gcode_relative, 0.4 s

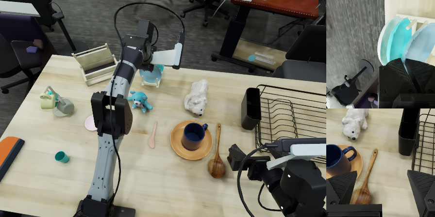R 251 -193 200, 85 16 -50, 19 -98 0, 92. L 620 195 120, 53 -4 -85, -84 7 -53, 6. Camera 11 49 758, 51 8 -86, 15 -99 0

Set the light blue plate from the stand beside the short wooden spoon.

T1 G91 G1 X0.0 Y0.0 Z0.0 A0.0 B0.0 C0.0 S93.0
T2 G91 G1 X0.7 Y-0.1 Z0.5 A0.0 B0.0 C0.0 S0.0
